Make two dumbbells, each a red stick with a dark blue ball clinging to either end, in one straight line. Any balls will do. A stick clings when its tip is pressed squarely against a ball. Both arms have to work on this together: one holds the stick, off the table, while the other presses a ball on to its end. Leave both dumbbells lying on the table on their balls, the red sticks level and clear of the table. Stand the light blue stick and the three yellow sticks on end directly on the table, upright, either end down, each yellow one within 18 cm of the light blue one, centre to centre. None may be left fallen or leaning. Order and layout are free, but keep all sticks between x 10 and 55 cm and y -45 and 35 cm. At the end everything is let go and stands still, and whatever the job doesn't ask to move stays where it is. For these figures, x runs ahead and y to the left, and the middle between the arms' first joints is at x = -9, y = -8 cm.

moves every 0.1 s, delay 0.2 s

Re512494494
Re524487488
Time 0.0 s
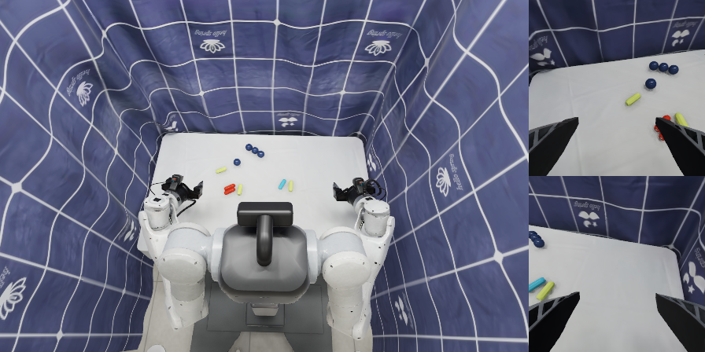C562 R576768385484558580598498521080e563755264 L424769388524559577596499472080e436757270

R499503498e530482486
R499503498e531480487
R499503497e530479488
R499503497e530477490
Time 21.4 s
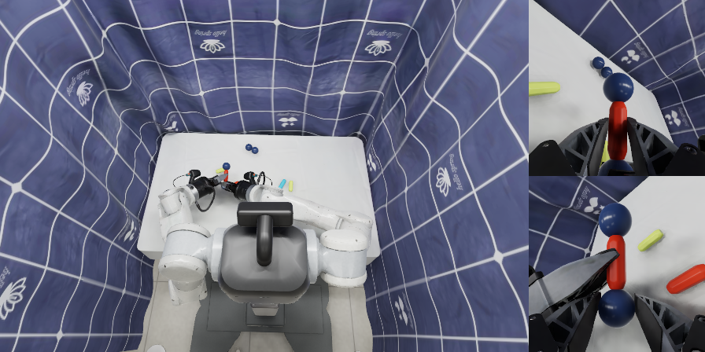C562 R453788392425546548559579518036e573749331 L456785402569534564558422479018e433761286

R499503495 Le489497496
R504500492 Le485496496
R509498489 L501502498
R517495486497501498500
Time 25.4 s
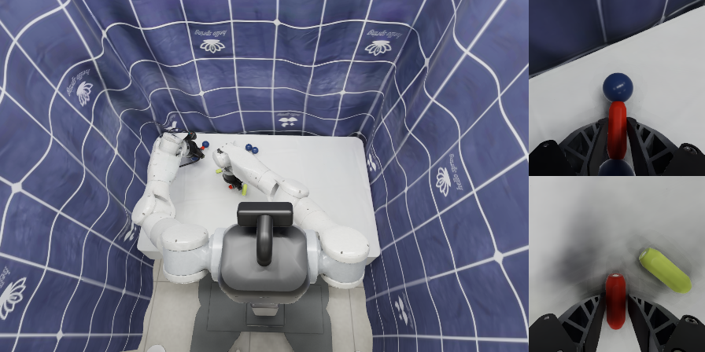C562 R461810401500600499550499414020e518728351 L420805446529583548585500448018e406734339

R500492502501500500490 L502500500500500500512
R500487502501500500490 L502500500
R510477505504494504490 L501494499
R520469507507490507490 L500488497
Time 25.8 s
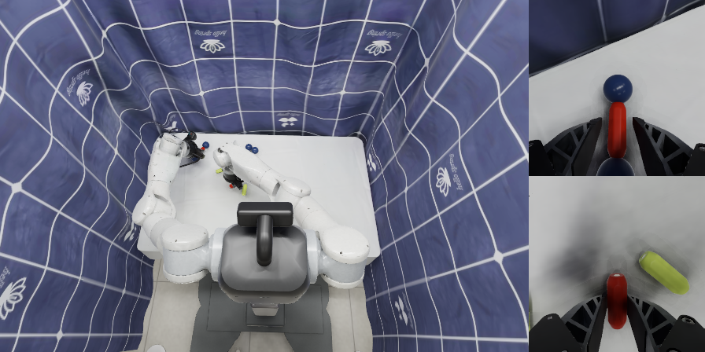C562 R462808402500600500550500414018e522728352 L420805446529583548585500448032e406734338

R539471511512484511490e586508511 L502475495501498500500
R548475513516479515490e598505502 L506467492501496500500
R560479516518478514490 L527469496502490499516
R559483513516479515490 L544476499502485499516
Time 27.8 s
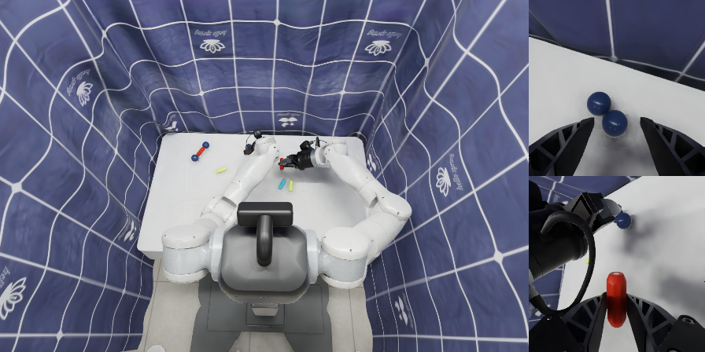C562 R514786415420557516560578518018e595726336 L486798446480579558595500532048e458747343

hold
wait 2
L498511504
L494523507
L494525505
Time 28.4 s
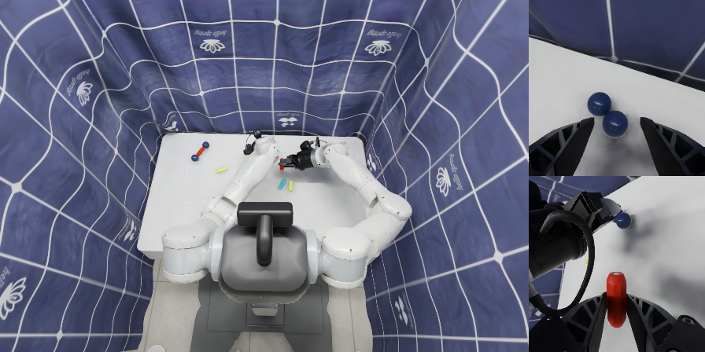C562 R514786414420557516560578518018e595726336 L486798446481579559595500532048e458747343

L495521505
L498513504
L500508502
L501504501500501500474
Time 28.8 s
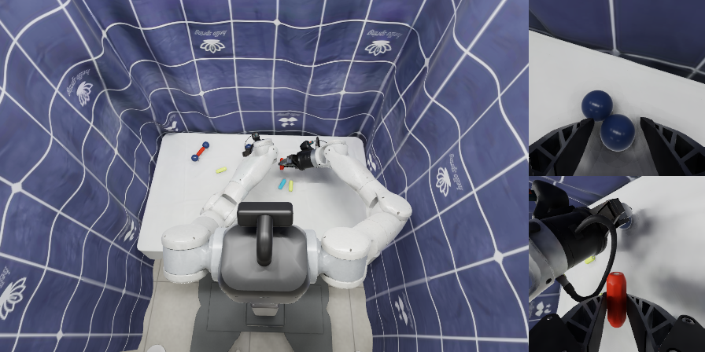C562 R514786414420557516560578518018e595726336 L484806449480579558595500532048e458745345

L501502500500501500474
L501501500500500500485
L500501499500500500489
L500495499500500500489
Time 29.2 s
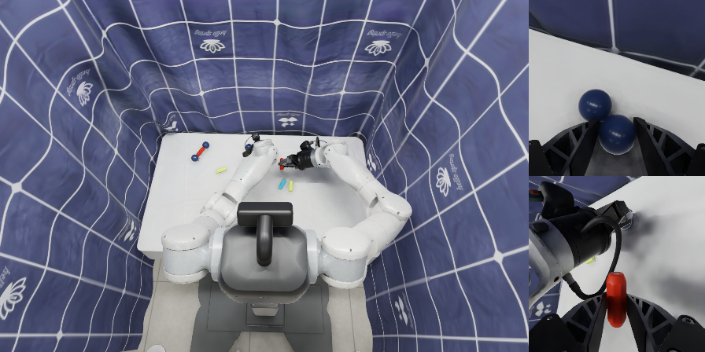C562 R514786414420557516560578518018e595726336 L484808449481579558595500532034e459744345

L500489499500500500489
L504476497498504495490
L508467494497507491490
L514463491497513483490
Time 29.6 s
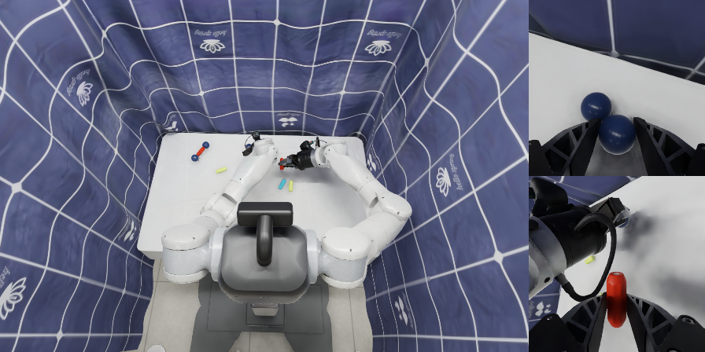C562 R514786414420557516560578518018e595726336 L485804448482580558595499530034e457745345

L522465485494518476490
L520469484493519474490e479506494
L522471485493520473490
L520476484493520474490
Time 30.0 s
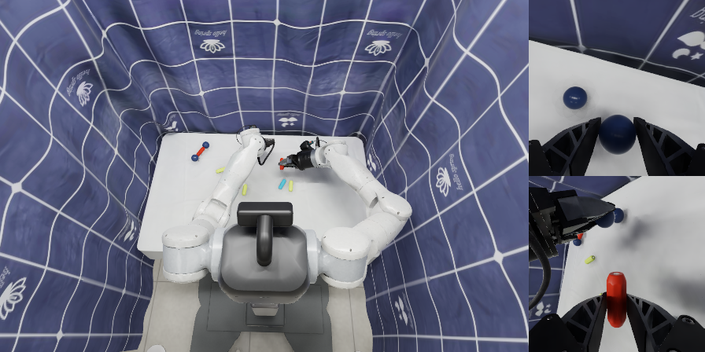C562 R514786414420557516560578518018e595726336 L493790443518584551596474509034e449748342

L520478485493519474490
L516487485493519477490
L517493485493519479490e461459526
L519505488495514487490
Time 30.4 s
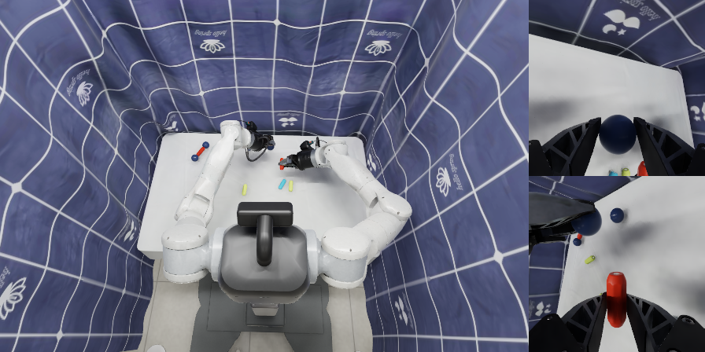C562 R514786414420557516560578518018e595726336 L505780435565570529576436487034e435744346

L521514493497508492490
L520515490498504496490
L512513490e498497501
L506507492e491494501
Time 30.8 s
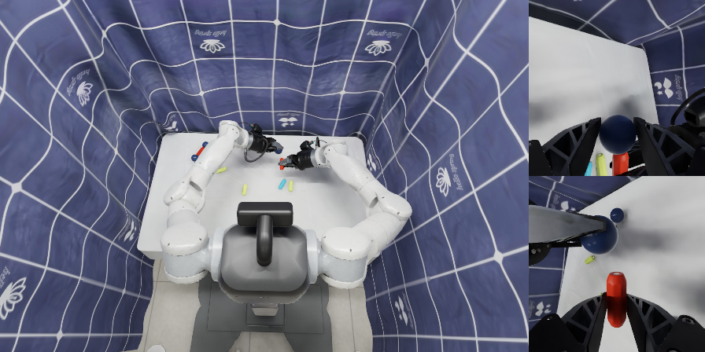C562 R514786414420557516560578518018e595726336 L514781430581557513558422479034e429734352

L500504493
L499501496
L500501498
L500502498
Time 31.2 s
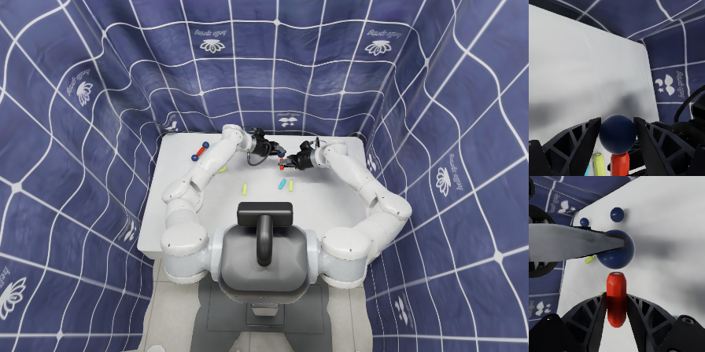C562 R514786414420557516559578518018e595726336 L516783428581557512558422479034e428734352

L500502498
L500502498
hold
hold
hold
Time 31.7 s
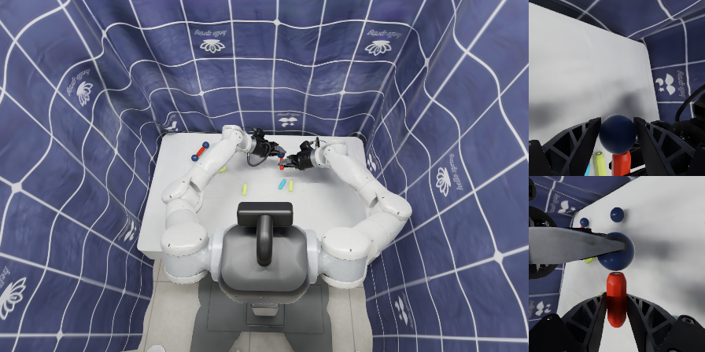C562 R514786414420557516559578518018e595726336 L516784428581557512558422479034e428734352

hold
L501498507
L501496513
L503493514
L505493511e505485511
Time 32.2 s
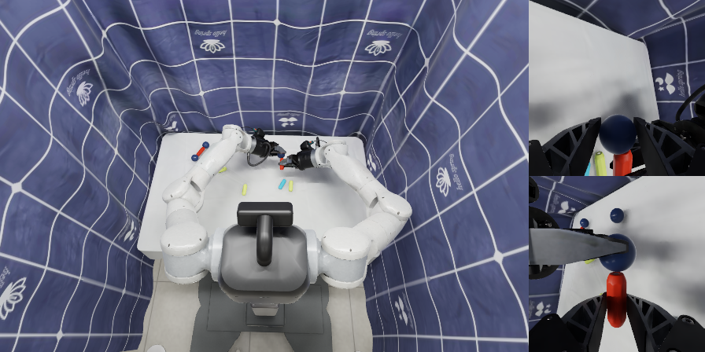C562 R514786415420557517560578518018e595726336 L516784428581557511558421479034e428733353

L503497503e498488507
L498501499
L497503496
L499503495
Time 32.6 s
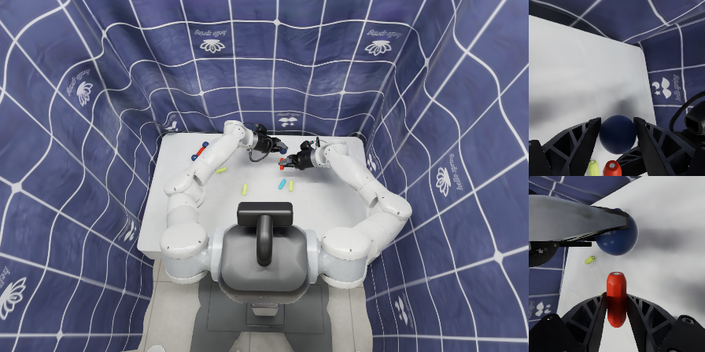C562 R514786415420557517560578518018e595726336 L519781431582556511557421479034e430729356

L499502497e494495501
Le495494502
L498500502
L499499502
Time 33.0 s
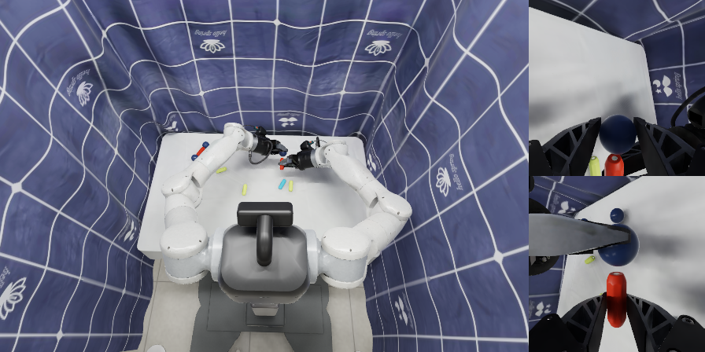C562 R514786415420557516560578518018e595726336 L518782429582557511558421479034e428729356

L499499502
L499500502
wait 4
L500501499
L500501497
L500502494
L499502493
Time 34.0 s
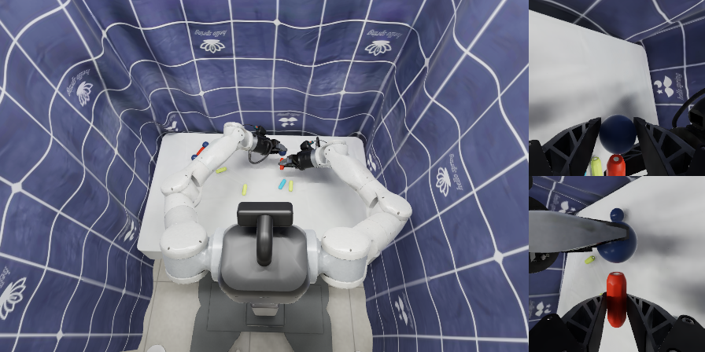C562 R514786415420557516560578518018e595726336 L518782429581557512558421479034e427728356

L499502493e491494501
L500502494e491492502
L499502495
L500501496
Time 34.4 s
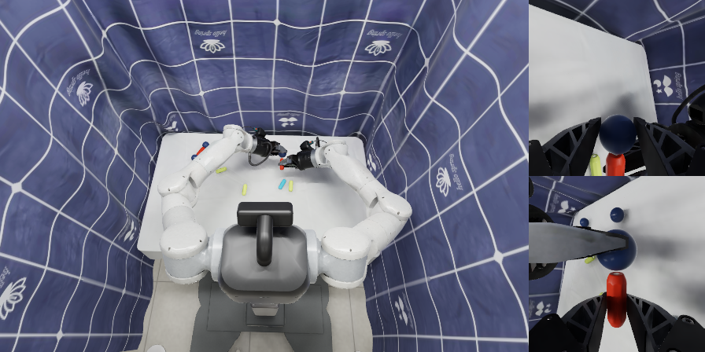C562 R514786414420557516560578518018e595726336 L518783428581557513558421479034e425728355

L500501498
hold
hold
hold
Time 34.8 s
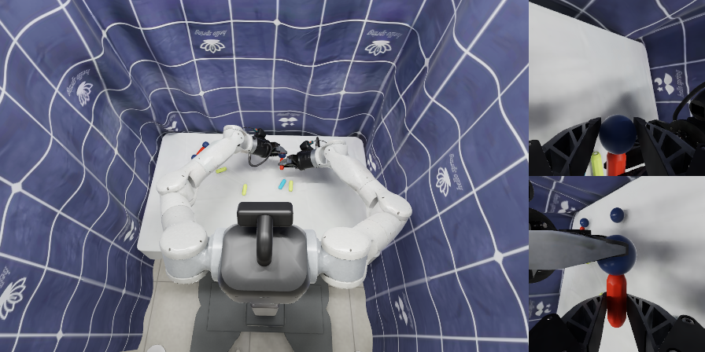C562 R514786414420557516560578518018e595726336 L518783427581557512558422479034e424727356

hold
L500500499500500500516
L500500500500500500516
L500500500500500500511
hold
L495496500e493491502
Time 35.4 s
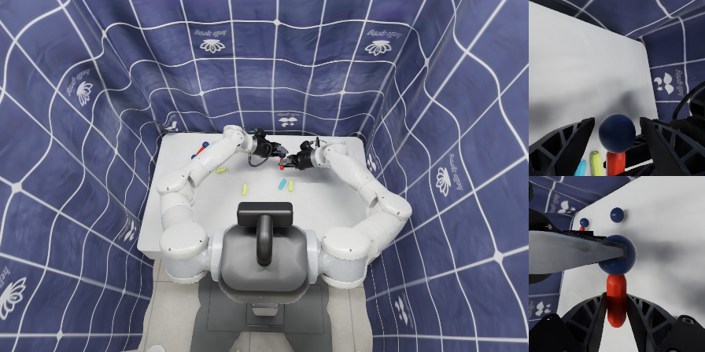C562 R514786414420557516559578518018e595726336 L518783427581557512558421479048e424726356

L489492499e487488501
L474487503504501504500
L465484506507502506500
L458492519515505514500
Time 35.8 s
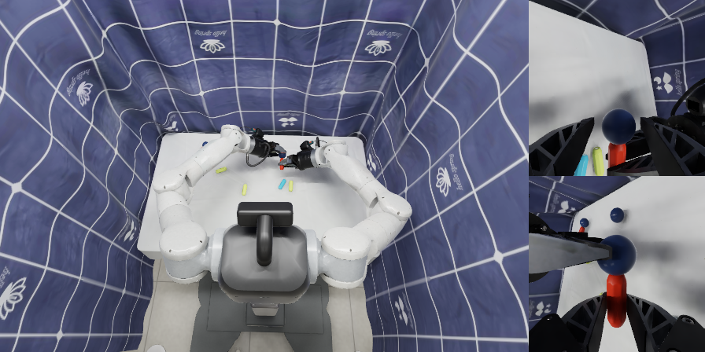C562 R514786414420557516559578518018e595726336 L514781426581558512559422478048e421723356

L455503529522508521500
L456514534526509524500
L454523537527509525500
L457531533525508524500
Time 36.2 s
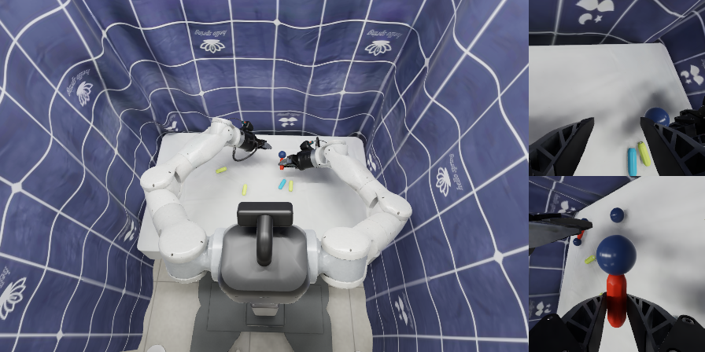C562 R514786414420557516559578518018e595726336 L496781435567571522572447456048e414717356

L459535532523507522500
L472528520515506516500
L484519511509504510500
L494508505505502504500
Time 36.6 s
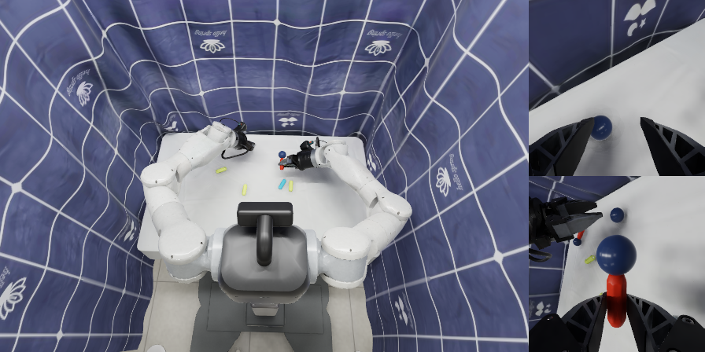C562 R514786414420557516559578518018e595726336 L479794449544579542576492436048e414715357

L498503501
hold
hold
L503512503
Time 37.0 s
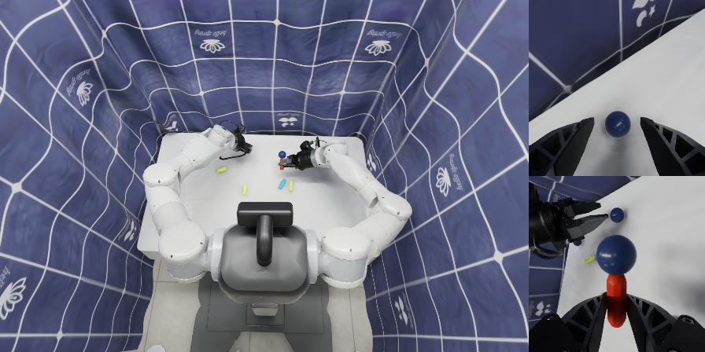C562 R514786414420557516559578518018e595726336 L476797450541579546575500434048e416716357

L505524505
L506527503
L504521504
Re503490505 L503513503
Re503488505 L502508501
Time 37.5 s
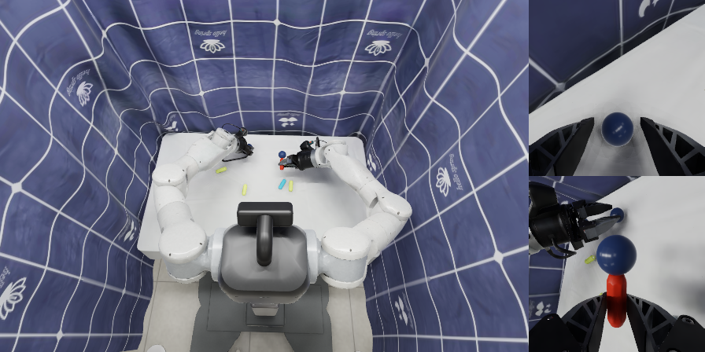C562 R514786414420557516559578518018e596726336 L478805452541579546575500434048e421719359

R502498502 L501504501499500500474
L501502500499500500474
R500502498 L501501500500500500485
R500502498 L501500500500500500488
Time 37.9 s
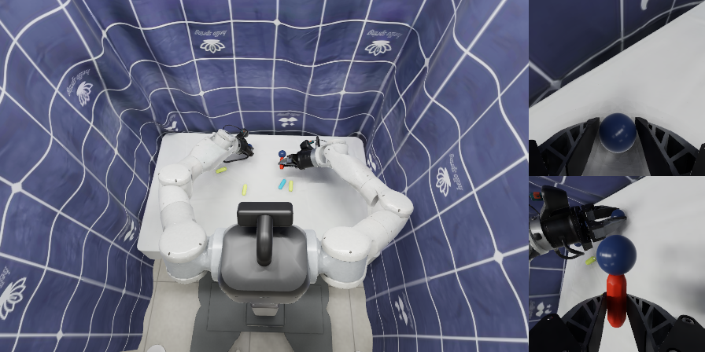C562 R514785415420557517559578518018e596724337 L478808453541579546575500434036e424720359

L501494500500500500488
L501488500500500500488
Re502491504 L500474492498499496490
Re502490505 L500464484495498493490
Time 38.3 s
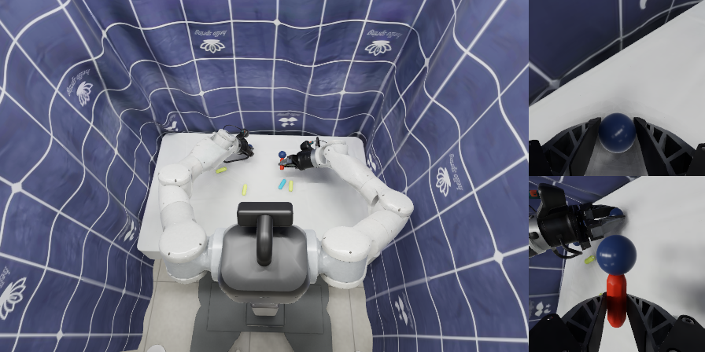C562 R514786414420557516560578518018e596723337 L478807452540579545575500434034e423720359

R501498502 L500462469489496489490
R500498501 L502464455485495484490e459501474
R492499499 L500471448483494482490e460508468
R484497499 L501478443482493481490
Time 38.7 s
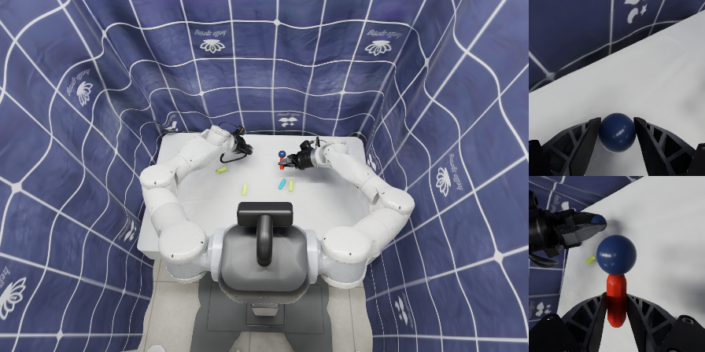C562 R514785415420557517559578518018e596721338 L478795442548579537577482438034e411716354

R464495499 L501484441481493481490
R448493499499499501490e482502518 L500489440480493481490
R439498497499497501490e475506521 L500498442481494482490
R440506498 L501503443482494482490
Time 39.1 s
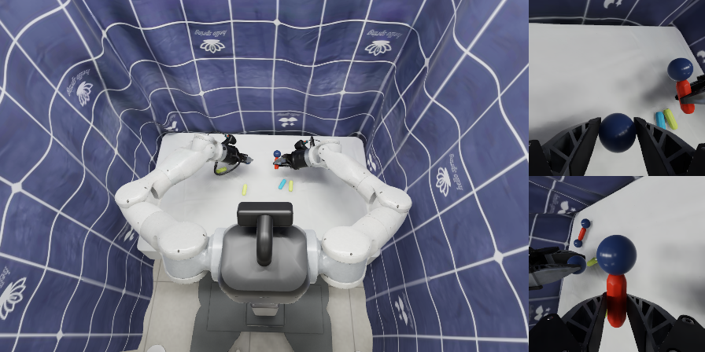C562 R506785415420558517560578517018e594722340 L479786418567571522572445457034e397718341

R455508497 L510510462486495487490
R470509495 L517516481491497492490
R487508498 L518511499496499496490
R495505498 L512508508
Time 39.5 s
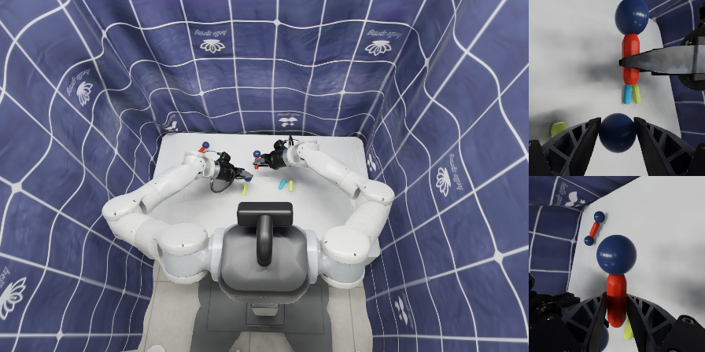C562 R486785415419557515559578519018e585726346 L482788400580559513560423477034e391719331

R500503498 L506501511
R500503498 L502498508
R500503498 L500498505
L501498502
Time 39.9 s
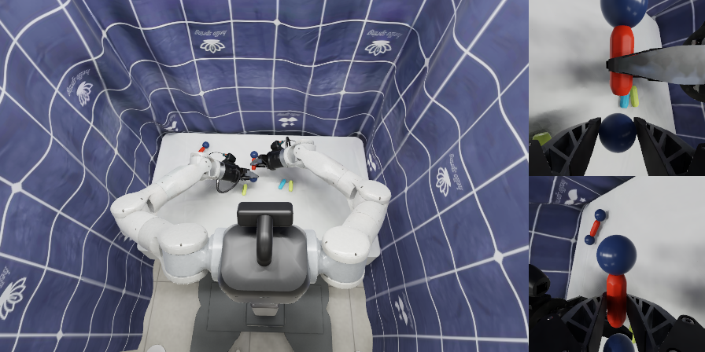C562 R484786414419557515559578519018e583726347 L486791401581557512558421479034e394723334

hold
hold
hold
hold
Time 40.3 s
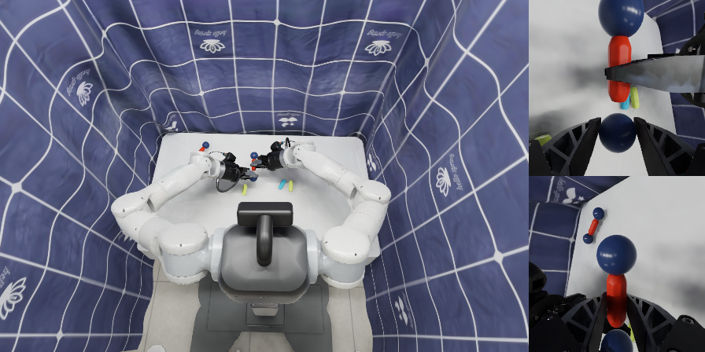C562 R484787414420558515559578518018e583726347 L486791402581557512558421479034e394723335

hold
L501498504
L501497506
L500498508
L500498508
L500498507
L500498507
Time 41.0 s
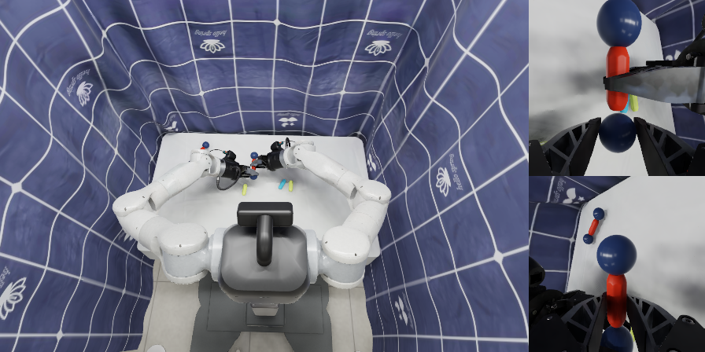C562 R484787414420558515559578518018e583726347 L486790404581557512558421479034e395723336

L499498505
L499498504
L499499502
L499499502
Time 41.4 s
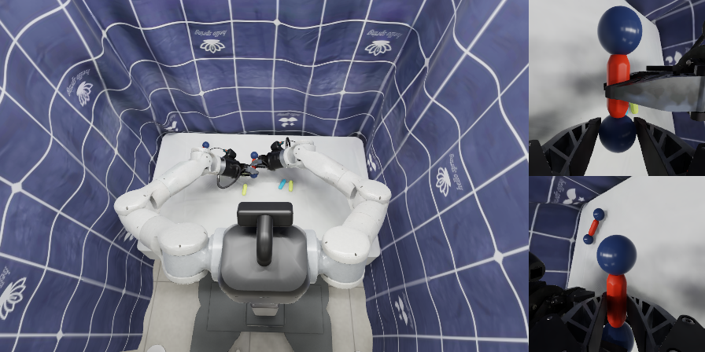C562 R484787414420558515559578518018e583726347 L487790405581557512558421479034e396723337

L499499502
L499499502
L500499502
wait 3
L500500500501500500516
L499500498501500500516
L500501497500500500511
L500502496
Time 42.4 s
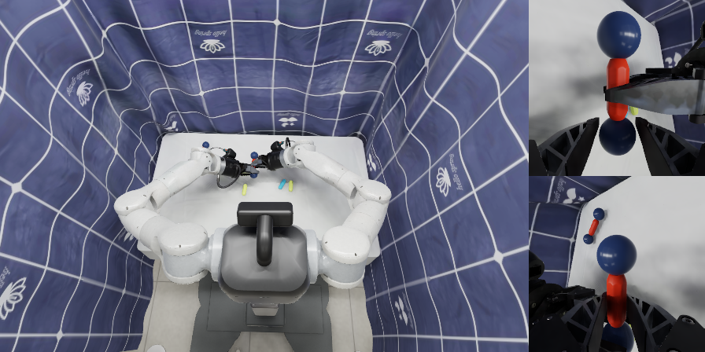C562 R484787414420558515559578518018e583726347 L486789406581557513558422479043e396723337

L496499495
L491495494
L479489495501502501500
L470484497504504502500e485481491
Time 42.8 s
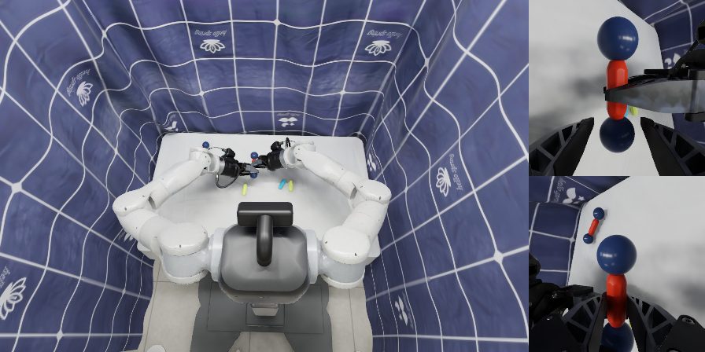C562 R484787414420558515559578518018e583726347 L485788406581557513558422479048e395722336

R505499494501497497490 L464491505513508506484e487481493
R510499487502494493490 L463500509521513510484
R523497474504487485490 L462508513524515511491
R533495462506482480490 L461514515526515511500
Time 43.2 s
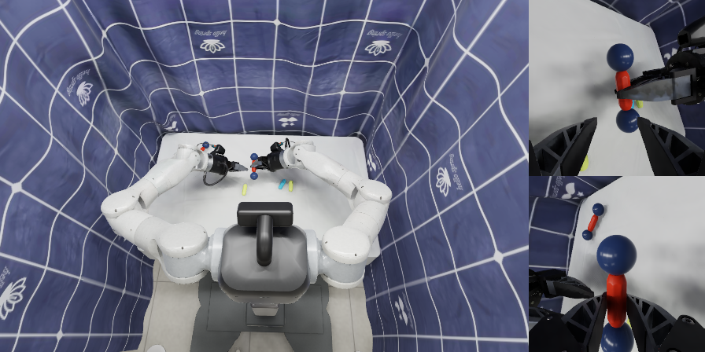C562 R485787411421560512561576520018e584725347 L473783407579560514560430462038e390716333

R538496459508480477490 L461521515527516512500
R540501457508480476490e520469497 L461525515526516513500
R539505457507479477490e516470498 L463528514525515512500
R540507459508479476490 L465531513524515511500
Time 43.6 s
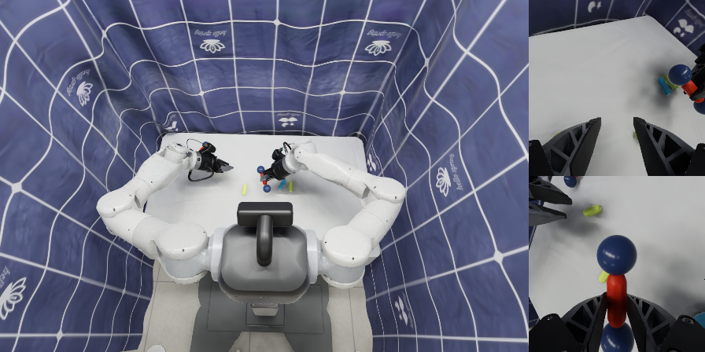C562 R497788394441581499572554543018e591717345 L457789415572565522555464425034e389713332

R537512460508480477490 L475528507516510508500
R535517457507479478490 L483521503509506505500e504511499
R533522459506481479490e499487505 L493512499504503502500e502509498
R530523462505482480490e493488510 L499506497
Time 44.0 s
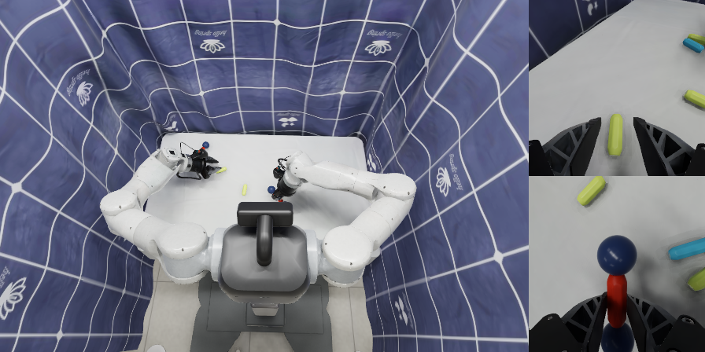C562 R514794375474596495568522570018e596709345 L444798421568567530542498409034e390715333

R520515475504487486490 L502503497
R510508484503491492490 L501502498
R505504493502496496490 L501502498
R501501498e496492505 L501502498
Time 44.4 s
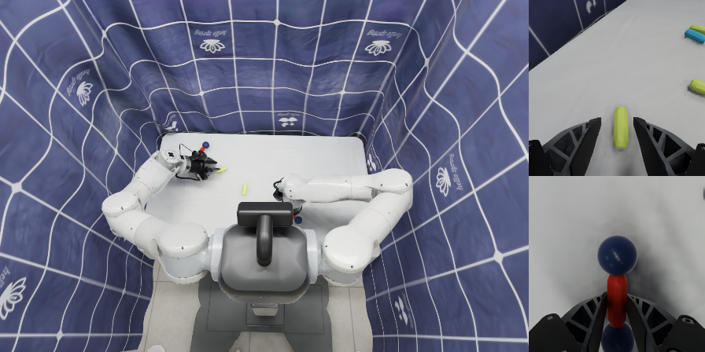C562 R525803362499600499555502584018e594706347 L443799421568567531541500409034e390717333

Re497492505 L501502498
R500498504 L501502499
R499498502
hold
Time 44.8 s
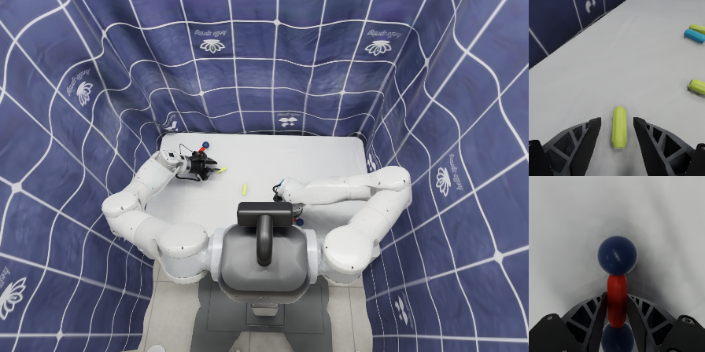C562 R526804360501600499552500585018e593705348 L443800421568567531541500409034e390717333

hold
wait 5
R499504500500500501490 L503508501
R498508500 L507517502
R500509500 L509520501
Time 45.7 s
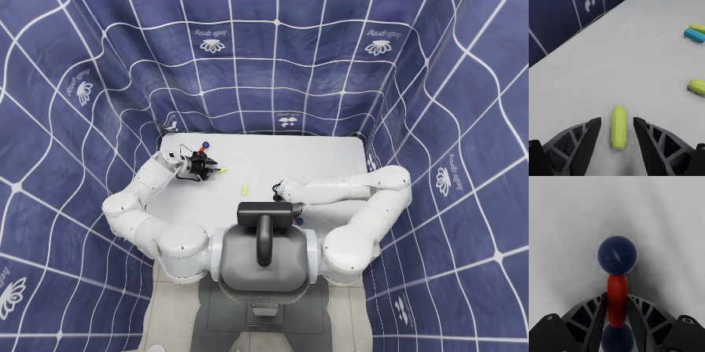C562 R525803361501600500552500585018e593705349 L443800421568567531541500409034e391717333

R501507499e493488508 L507518502
R501504499500500500516e492482511 L504512502
R501499506502499500516 L503508501
R500499504501500500511 L501504501500501501474
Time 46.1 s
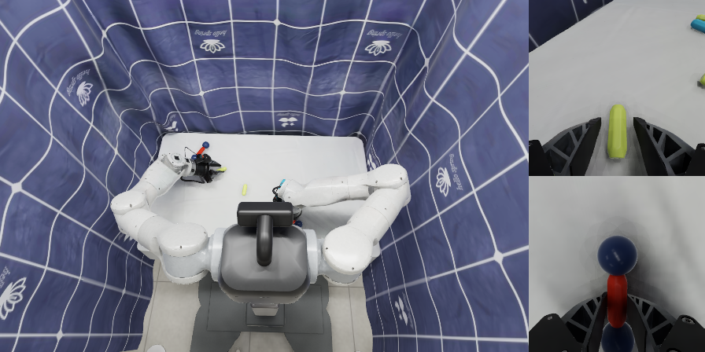C562 R525807359500600499553501585020e591704350 L446807422568567531541500409034e394721336

Re492486508 L501502500500501500474
R501494501e492478509 L500499500500500500487
R501485506 L500499500500500500491
R500475504501497499500 L500499500500500500491
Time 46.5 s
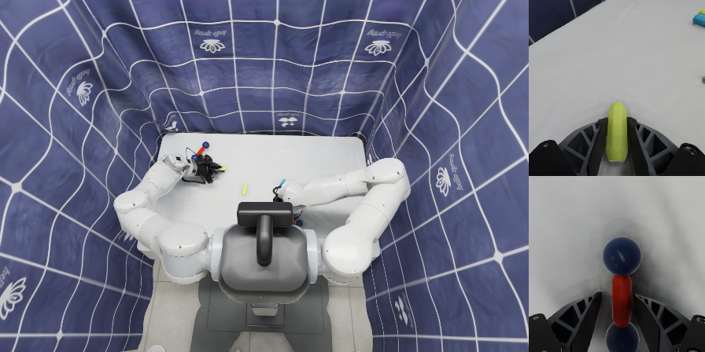C562 R525806360500600499553501585032e589699352 L447809422568567530541500409018e395722337

R500468504501495498500 L499499500500500500491
R497473517503485495500e481465512
R496482525503476491500e467467518
R495488532504470488500
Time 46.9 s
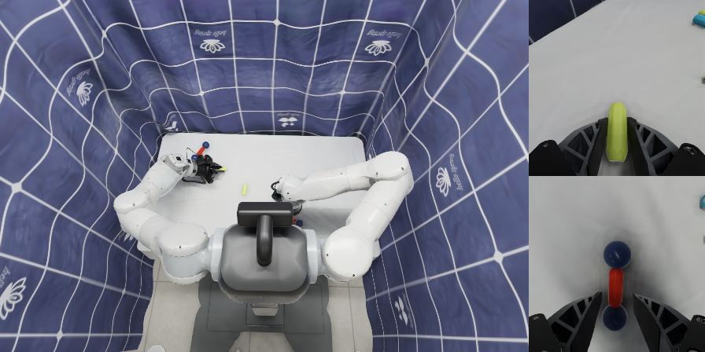C562 R525796362503600500546499589032e587691354 L447809422568567530541500409018e395722336

R492494532504467488500
R494499532504466487500e439465516
R494500533505466486500e434465510
R494501535505465486500
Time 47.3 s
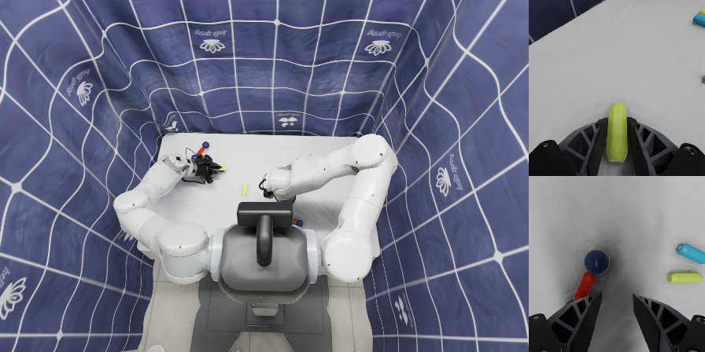C562 R522793373516598508503491600032e570679361 L447809422568567530541500409018e395722336

R494502533504465486500
R496505533504465486500
R496507532504465486500e444492493
R497510530504467486500e452500494
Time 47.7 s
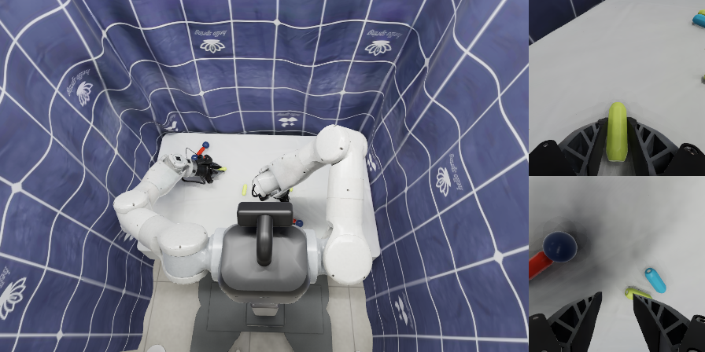C562 R519794386525594525452489587032e546670363 L447809422568567530541500409018e395722336

R497511530504468486500
R499510520502478489500
R502507511501486492500e493509501
R503503506500493496500e503506503
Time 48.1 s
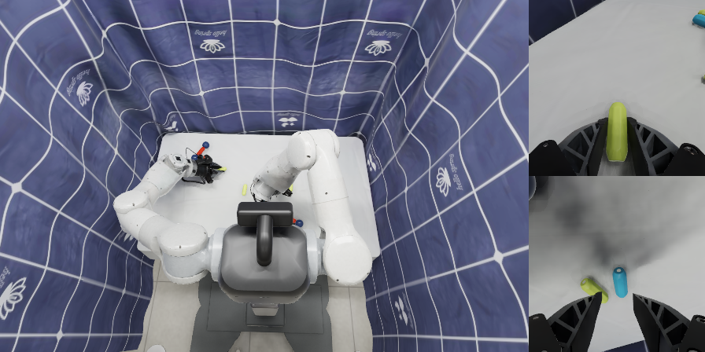C562 R516798398524588542419494559032e530670361 L447809422568567530541500409018e395722336

R506502500
R506500500
R506500500
R505500500
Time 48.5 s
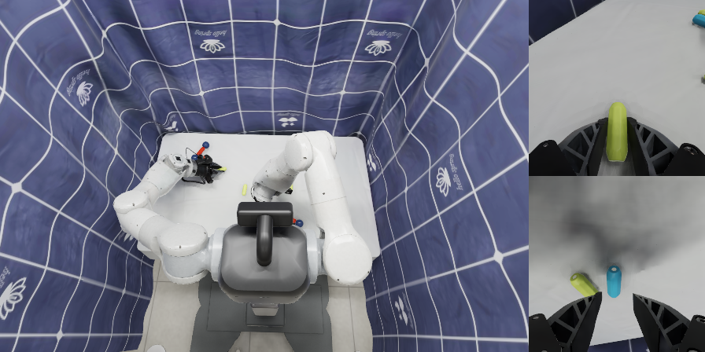C562 R515799401524586546412498548032e528672361 L447809422568567530541500409018e395722336

R505500500
R505500501
R503500501
hold
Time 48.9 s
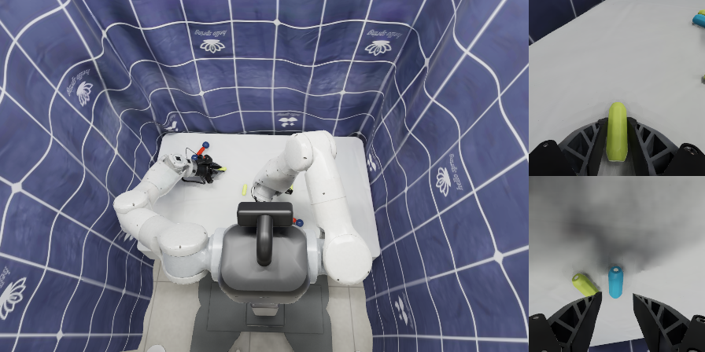C562 R516799401524586545412499548032e528672361 L447809422568567530541500409018e395722336

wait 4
R502509504 L501494500
R504518508 L501488501501501500490
R503522505 L503482503505506505490
R502522502e510524508 L505480503507511511490
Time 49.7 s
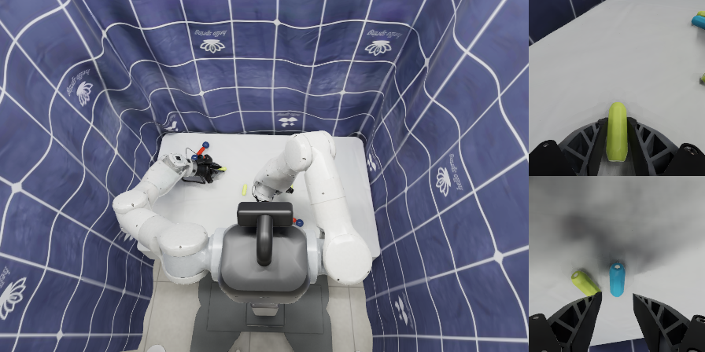C562 R517801403525585546413500549032e528674361 L447808421568567530541500409018e395721336

R500516500e513519507 L511483504511517516490
R501512498 L513490506515521520490
R500506498499501501475 L515493506516523522490
R500503499500501500475 L517494505515524522490
